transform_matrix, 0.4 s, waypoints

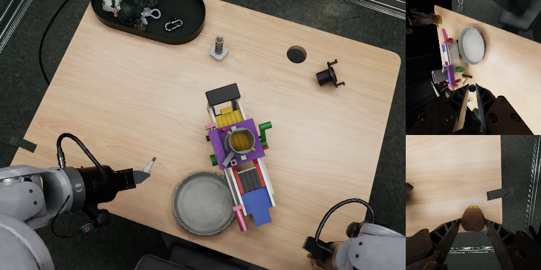R 176 -215 46, 0 1 -100, -14 -99 -1, 45. L 210 188 128, 50 -54 -68, -22 68 -70, 12. Camera 93 23 937, 27 9 -96, 33 -95 0
right matrix: 0.991 -0.137 0.004 0.176 -0.137 -0.990 0.010 -0.215 0.002 -0.011 -1.000 0.046; gripper: 0.045
left matrix: -0.838 -0.218 0.501 0.210 -0.499 0.677 -0.540 0.188 -0.221 -0.702 -0.677 0.128; gripper: 0.012

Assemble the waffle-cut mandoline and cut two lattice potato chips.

right matrix: 0.990 -0.138 0.005 0.175 -0.138 -0.990 0.011 -0.215 0.003 -0.011 -1.000 0.046; gripper: 0.000
left matrix: -0.653 -0.552 0.519 0.229 -0.752 0.389 -0.532 0.142 0.092 -0.738 -0.669 0.149; gripper: 0.000
